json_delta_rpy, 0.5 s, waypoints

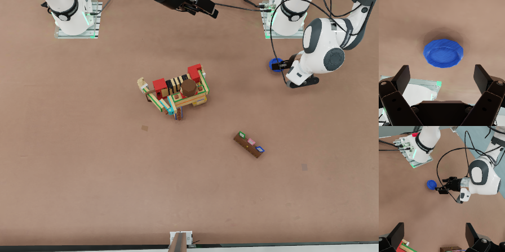R 339 82 455, -13 71 -70, 60 61 51, 88. L 268 463 72, -50 -7 -86, 19 -98 -3, 88. Camera 885 16 1050, -32 2 -95, 1 100 2

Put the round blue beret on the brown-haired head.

{"right": {"position": {"x": 5.9, "y": 9.8, "z": 7.5}, "rotation": {"roll": 2.9, "pitch": 7.6, "yaw": -1.9}}, "left": {"position": {"x": -7.4, "y": -2.2, "z": -15.1}, "rotation": {"roll": -1.8, "pitch": -0.6, "yaw": 0.5}}}
